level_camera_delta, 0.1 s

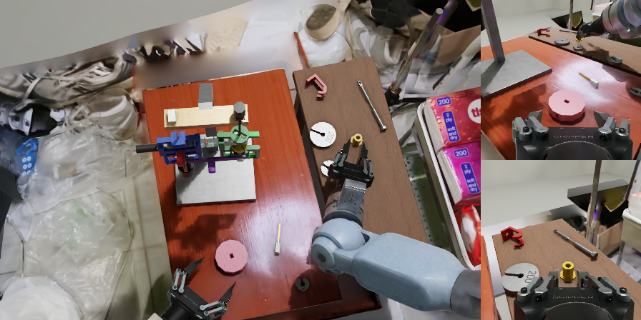R 250 1330 451, 24 50 83, 96 0 -28, 28. L -44 1319 174, 54 50 68, 79 -1 -62, 79. Camera 1352, 0 95 30, 100 0 0

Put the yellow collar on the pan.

R503502508500501500501 L500500500500500500501
